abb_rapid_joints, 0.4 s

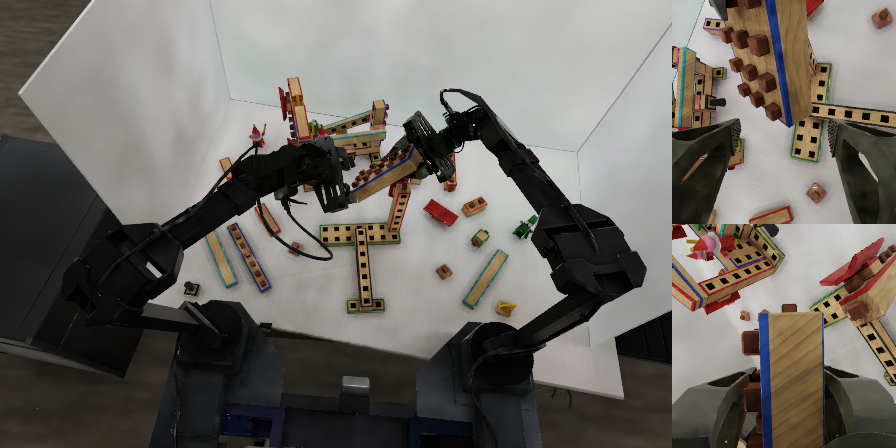R joints 12 -1 13 42 65 31, 365 -66 300, 10 64 -76, -52 -62 -59, 43. L joints -37 -15 27 -10 43 -133, 303 32 302, 39 -43 -81, -92 -26 -30, 65. Camera -197 31 996, 50 3 -87, 7 -100 1
T_ROB_R: MoveAbsJ [12.2,-0.8,13.3,41.7,65.0,31.0], vmax, fine, tool0;
T_ROB_R: g_MoveTo 43.1;
T_ROB_L: MoveAbsJ [-36.6,-15.5,27.1,-10.4,43.2,-132.7], vmax, fine, tool0;
T_ROB_L: g_MoveTo 64.7;

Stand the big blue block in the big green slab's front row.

T_ROB_R: MoveAbsJ [13.8,-0.6,16.6,45.4,63.3,40.0], vmax, fine, tool0;
T_ROB_R: g_MoveTo 0.0;
T_ROB_L: MoveAbsJ [-36.9,-14.6,26.9,-10.5,43.0,-132.4], vmax, fine, tool0;
T_ROB_L: g_MoveTo 65.1;
